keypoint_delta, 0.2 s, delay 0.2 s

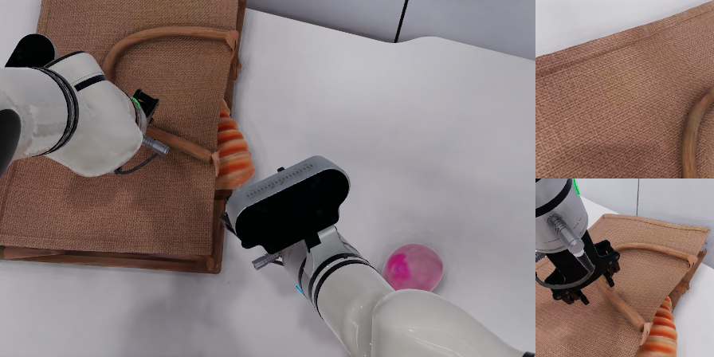R -6 848 303, -33 69 64, 87 -3 49, 53. L -148 910 396, -3 94 34, 49 -28 83, 36. Camera 989, 0 94 35, 100 0 0

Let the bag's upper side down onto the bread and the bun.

R500500500496500498503500502 L469405478506495508501501501
